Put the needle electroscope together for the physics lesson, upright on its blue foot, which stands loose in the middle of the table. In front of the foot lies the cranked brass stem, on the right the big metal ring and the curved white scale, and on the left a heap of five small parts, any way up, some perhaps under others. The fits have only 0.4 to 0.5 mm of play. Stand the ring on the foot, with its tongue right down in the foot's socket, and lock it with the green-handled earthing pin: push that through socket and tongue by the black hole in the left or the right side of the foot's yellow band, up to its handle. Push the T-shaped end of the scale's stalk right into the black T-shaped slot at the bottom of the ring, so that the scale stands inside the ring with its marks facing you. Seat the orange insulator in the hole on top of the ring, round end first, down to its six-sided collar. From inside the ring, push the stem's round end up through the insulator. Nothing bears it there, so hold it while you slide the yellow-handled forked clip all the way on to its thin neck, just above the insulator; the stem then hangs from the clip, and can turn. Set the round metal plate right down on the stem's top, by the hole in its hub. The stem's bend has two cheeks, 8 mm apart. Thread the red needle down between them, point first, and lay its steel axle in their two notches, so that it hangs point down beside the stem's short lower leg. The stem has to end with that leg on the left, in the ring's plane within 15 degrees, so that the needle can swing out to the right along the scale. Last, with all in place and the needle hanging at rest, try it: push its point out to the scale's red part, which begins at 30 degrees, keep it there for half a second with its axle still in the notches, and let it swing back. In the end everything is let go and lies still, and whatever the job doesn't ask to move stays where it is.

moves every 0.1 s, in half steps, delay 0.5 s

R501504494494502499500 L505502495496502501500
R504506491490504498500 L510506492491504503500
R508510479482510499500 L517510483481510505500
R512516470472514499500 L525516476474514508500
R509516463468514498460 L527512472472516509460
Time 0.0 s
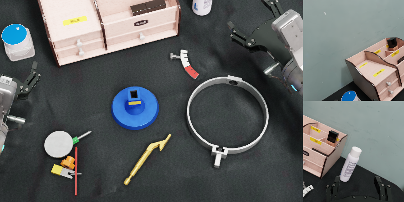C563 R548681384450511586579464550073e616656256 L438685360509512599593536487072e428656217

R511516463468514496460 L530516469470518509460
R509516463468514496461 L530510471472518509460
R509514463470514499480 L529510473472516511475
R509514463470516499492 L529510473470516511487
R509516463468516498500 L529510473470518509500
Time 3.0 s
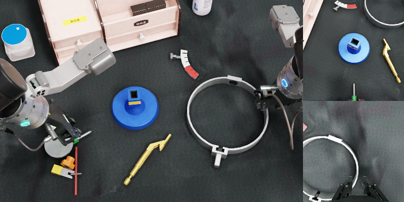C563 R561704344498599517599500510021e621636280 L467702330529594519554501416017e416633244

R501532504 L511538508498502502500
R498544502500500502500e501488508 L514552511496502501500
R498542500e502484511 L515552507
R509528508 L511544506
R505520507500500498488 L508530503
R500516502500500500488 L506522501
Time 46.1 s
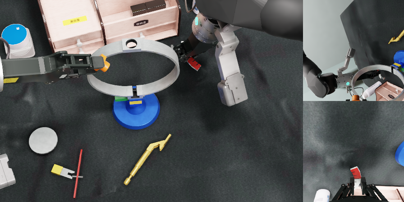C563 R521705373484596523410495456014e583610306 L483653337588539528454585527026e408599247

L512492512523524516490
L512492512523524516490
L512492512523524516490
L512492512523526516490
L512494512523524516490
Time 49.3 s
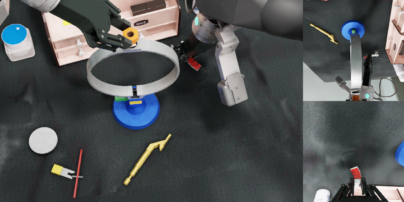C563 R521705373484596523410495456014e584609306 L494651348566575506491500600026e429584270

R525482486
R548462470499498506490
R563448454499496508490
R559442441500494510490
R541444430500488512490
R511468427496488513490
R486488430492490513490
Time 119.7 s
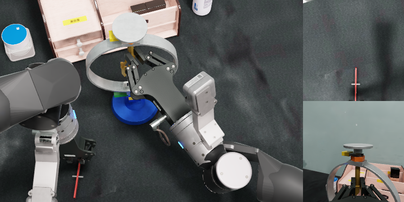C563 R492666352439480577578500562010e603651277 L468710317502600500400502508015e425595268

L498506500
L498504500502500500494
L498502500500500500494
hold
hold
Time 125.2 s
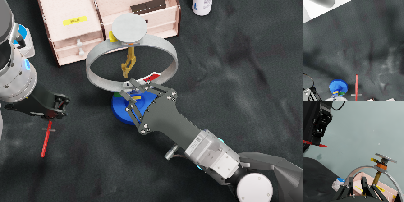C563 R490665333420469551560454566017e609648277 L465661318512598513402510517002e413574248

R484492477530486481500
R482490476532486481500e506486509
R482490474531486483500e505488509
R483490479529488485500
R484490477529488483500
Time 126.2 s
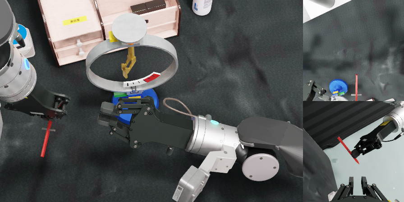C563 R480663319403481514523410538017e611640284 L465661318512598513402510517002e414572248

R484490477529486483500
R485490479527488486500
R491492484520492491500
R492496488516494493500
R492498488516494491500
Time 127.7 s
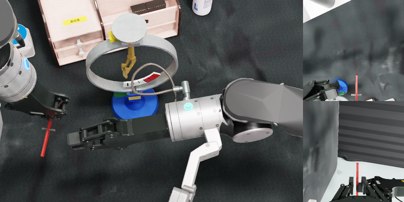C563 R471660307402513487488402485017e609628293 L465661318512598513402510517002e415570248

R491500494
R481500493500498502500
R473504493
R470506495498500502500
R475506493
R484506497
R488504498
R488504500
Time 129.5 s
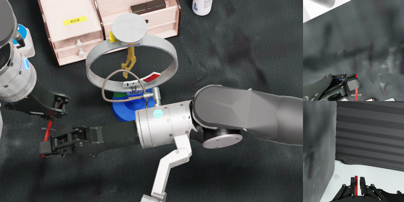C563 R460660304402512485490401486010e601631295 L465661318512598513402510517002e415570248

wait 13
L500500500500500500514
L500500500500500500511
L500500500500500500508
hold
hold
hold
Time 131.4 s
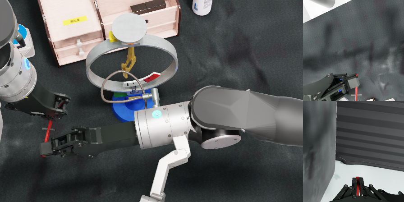C563 R460661304402512485490401486005e600631295 L465660318512598513402510517004e415570248

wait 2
L500494498
L500488498
L497472495
L495460493
L494462497
L494468497
L496482499
L498494502
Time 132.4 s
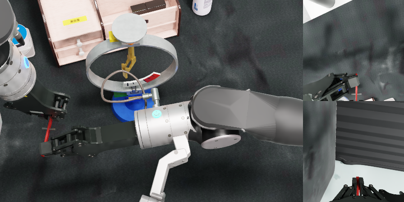C563 R460661304402512485490401486005e600631295 L465658317512598513402510517012e415569247

hold
hold
R502498498496504501496
R506496499491506505496
R514494500484512511496
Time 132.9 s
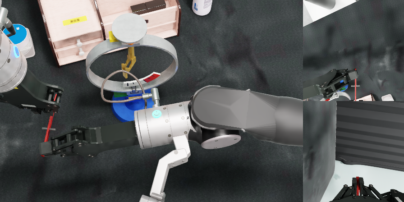C563 R460661304402512485490401486005e601631295 L464652316512598513402509517012e415566244

R520490504479516515496
R522492502477518516496 L499504508501496496500
R521490508476520518496 L499510516501492492500
R520492512474520518496 L500524533501486484500
R521490518474520518496 L501534543500480478500
R520490522475520516496 L497540550501476474500
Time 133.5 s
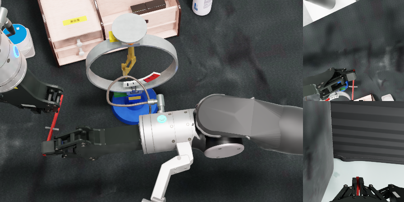C563 R462659303400504492497400497005e603634292 L464652316512598513402509517012e415567245

R518492526475520516496 L499542553501476472500
R517490529476520518496 L498542555501476472500
R516490533476520518496 L496542554501476474500
R514490537474518518496 L496544554501476474500
R513490543474518518496 L501544553501476472500
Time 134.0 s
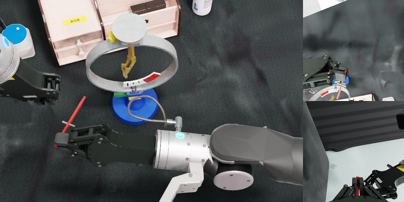C563 R467656307401488511514403518005e607640286 L464658325525595517403525504012e413573247

R512490549476520518496 L501544553501476472500
R511490551476520518496 L501544553501476474500
R509490554474520518496 L500544555499476473500
R510490561474520518496 L500544555499478471500
R508494556479518517496 L499542553501478474500
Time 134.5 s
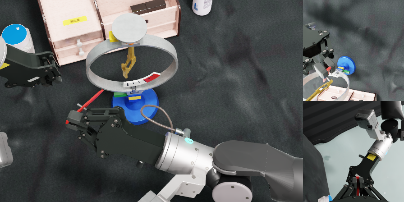C563 R471653317408477531534413535005e607646281 L463668339544586526414549484012e413583252

R509498550484514511496 L500540545500480478500
R506500536488510508496 L502528533501486484500
R506502525493506505496e490512490 L503522527500488488500
R505508515495504503496 L504518525500490488500
R508508514 L504518523502492490500
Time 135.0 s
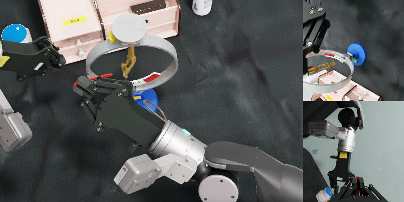C563 R474650331419472552554428545005e603651277 L462678354557573537434568468012e415594258

R505506509 L503514517502494490500
R505504509500502502496 L505510515501494492500
R503502507 L504508511499496494500
R503502505 L506506511501496494500
R503504505 L506508511501496494500
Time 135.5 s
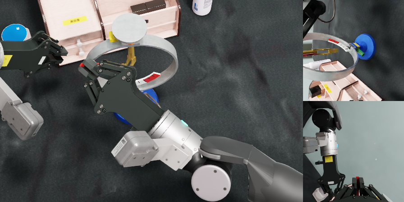C563 R475651337423472558559434546005e601653276 L462684361561566544447575461012e418602262

R503506505 L506510511499496494500
R503504505 L506506509
L505502505
L506498503
L506498501
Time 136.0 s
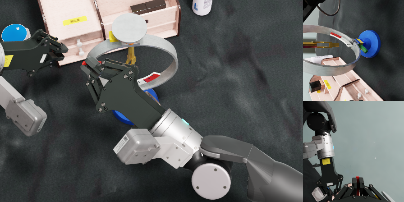C563 R476652338424472558560434546005e600653276 L462686364562562547453578460012e420605264

L508498501
L508498501
L506500501
hold
hold
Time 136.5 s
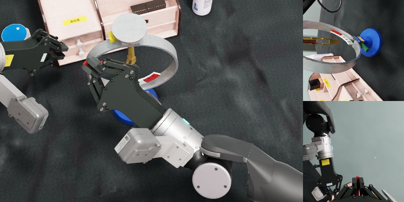C563 R476653339424472559560434546005e600653276 L462687365563561548454579459012e421607265

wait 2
R500502500498502500496
hold
R500502502496504497496
R501506504494506497496
R503508505496504497496
R505510505496502497496
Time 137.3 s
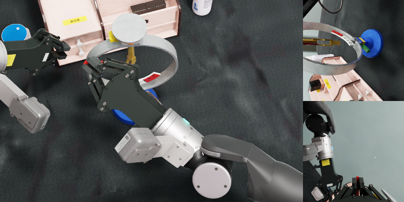C563 R476653339424472559560434546005e600653275 L462687365563561548455579459012e421607265

R507510507
R509512508
R507510505
R509512506
R509512506
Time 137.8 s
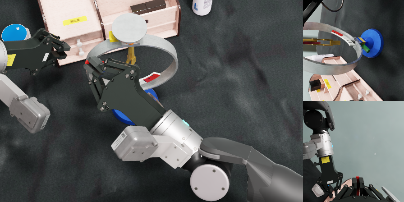C563 R477654340426475562560435546005e600654275 L462687365563561548455579459012e421607265

R511514508
R511514508
R512516510
R512516510
R511514508
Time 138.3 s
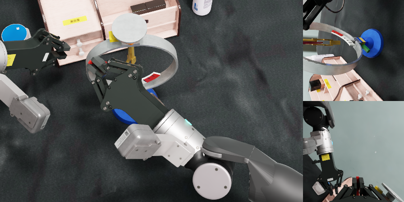C563 R478656341426475562560435546005e601654275 L462687365563561548455579459012e421607265

R511514508
R511514508
R511514508
R511514508
R509510506
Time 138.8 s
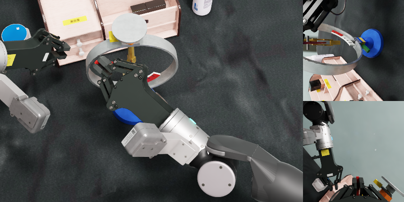C563 R480659343426475562560435546005e602654275 L462687365563561548455579459012e421607265

R509512506
R509512506
R511516508
R509514506
R509514506
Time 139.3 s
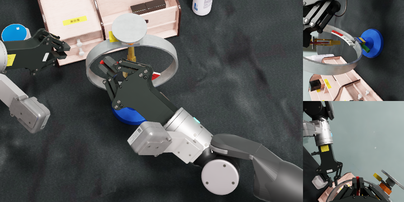C563 R482661344426476562560435546005e602654274 L462687365563561548455579459012e421607265

R509514506
R509512506
R507512505
R507514505
R506514503
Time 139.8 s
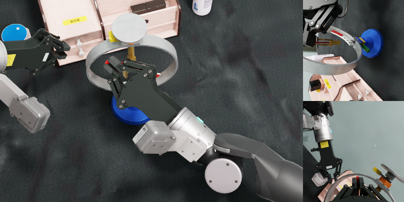C563 R483663345426475562561435546005e602654274 L462687365563561548455579459012e421607265

R504512501
R502510498
R500510498
R498508498
R498506500
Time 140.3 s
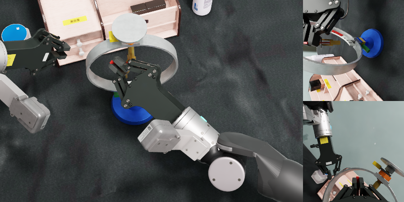C563 R485666347426476563560435546005e602654274 L462687365563561548455579459012e421607265

hold
hold
hold
hold
R500500500500504500496
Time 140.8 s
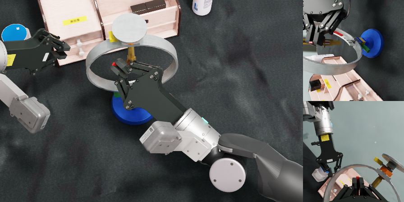C563 R486668347426476563560435546005e602654274 L462687365563561548455579459012e421607265

R500500502500508502496
R498498502497514504496
R499498506495520503496
R497498504495522505496
R499498506495524507496
R499498506497526506496
R499500508497526506496
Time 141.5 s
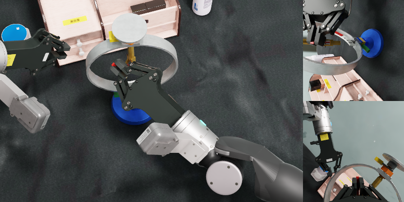C563 R486668348430476567563436543005e600655273 L462687365563561548455579459012e421607265

R499500508497524506496
R501502508497524506496
R501502506497524506496
R501500506497526506496
R501500506499524506496
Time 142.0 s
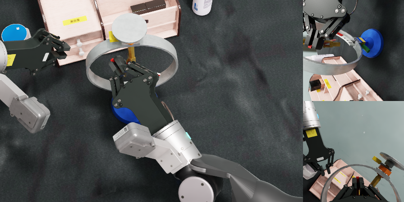C563 R485667349448475581574440529005e592660269 L462687365563561548455579459012e421607265

R501500506499522506496
R501504506500518502496
R499502504500512502496
hold
hold
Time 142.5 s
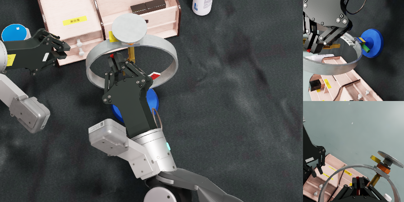C563 R486667351468474591582445513005e580663265 L462687365563561548455579459012e421607265

R504500503
hold
hold
hold
hold
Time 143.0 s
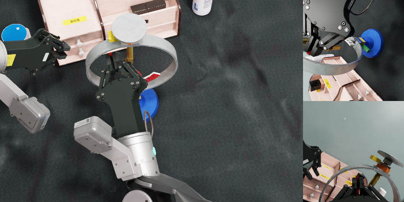C563 R485667352476474593584447506005e573664263 L462687365563561548455579459012e421607265

hold
R500500500500500500514
R500500500500500500509
R500500500500500500506
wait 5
R501502496
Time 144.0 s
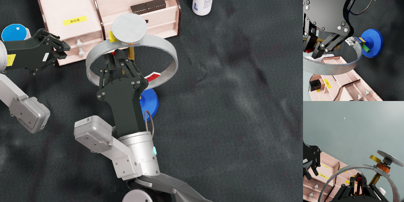C563 R486667352477474594584446506014e573664263 L462687365563561548455579459012e421607265

R501502492
R505506483
R507510475
R507518473493496505500
R505524474488494512500
R505532485482492519486
R503536492477490524486e513510472
R507536497477488526495e515510472
R507538497475488528500
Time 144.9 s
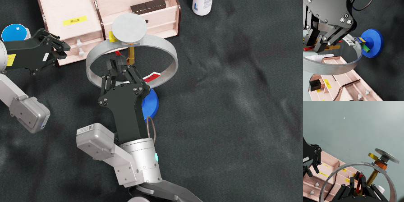C563 R487668348477474594585448507014e575665261 L462687365563561548455579459012e421607265

R506536499477490526500
R504530499479492525500
R504524499485494518500
R504518499490494512500
R502518500490494512500e515498507
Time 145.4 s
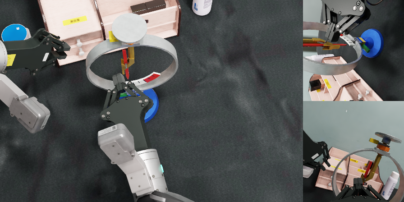C563 R487677346472487595593471524000e578667256 L462687365563561548455579459012e421607265

R504518501490496512500e513498508
R500512500492494511500
R498506500495496507500
R502506500495498507500
R500510498492496509500
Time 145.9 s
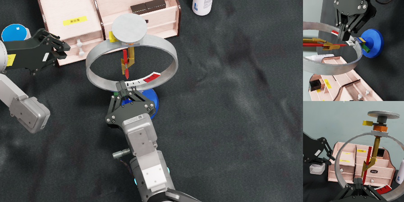C563 R488683346467496594594491532000e581667253 L462687365563561548455579459012e421607265

R502508498495496505500
R502504498
hold
hold
hold
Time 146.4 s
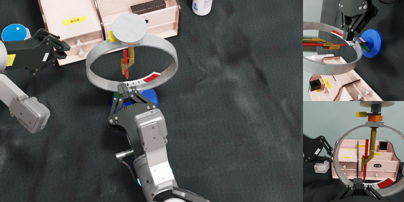C563 R488685346464499593593501536000e583667254 L462687365563561548455579459012e421607265

R499502504
R499502508
R495502517
R492498523500500498500
R491496527
R491496527
R495496519
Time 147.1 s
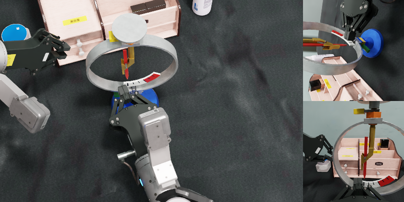C563 R488686346463499593593502537000e583667254 L462687365563561548455579459012e421607265

R498496512500500498500e502494521
R503498507502498488500e513492521
R507496505504498480500
R511494504505500472500
R514492502506500467500
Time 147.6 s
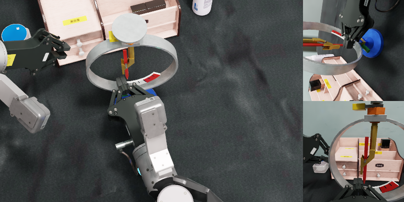C563 R487687351463500593593500537000e582666257 L462687365563561548455579459012e421607265

R514492502506500465500
R513490504506498465500
R513490504506498465500
R513490504507500463500
R506490501504500478500
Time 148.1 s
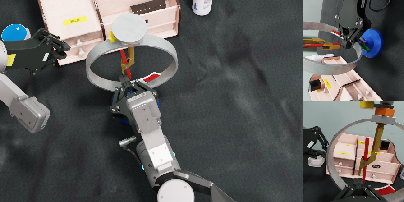C563 R489687352464506593591481537000e585665261 L462687365563561548455579459012e421607265

R504490501504498480500
R510494502505498470500
R508490503504500476500
R504490503503500484500
R500492502503498492500
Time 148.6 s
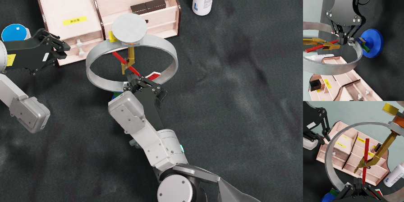C563 R493686353466513593581454536000e589663264 L462687365563561548455579459012e421607265

R500494502
hold
hold
R498496502
hold
